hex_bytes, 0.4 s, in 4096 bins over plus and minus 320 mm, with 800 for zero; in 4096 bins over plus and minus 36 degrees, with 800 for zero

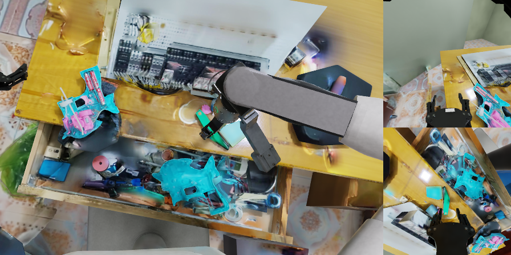R 150 768 185, 0 100 0, -80 0 -60, 43. L -326 726 306, 21 57 79, 96 1 -27, 70. Camera 966, 12 97 23, 99 -12 0

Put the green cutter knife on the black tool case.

7D57D986A7F281681A61D800800800800800800000
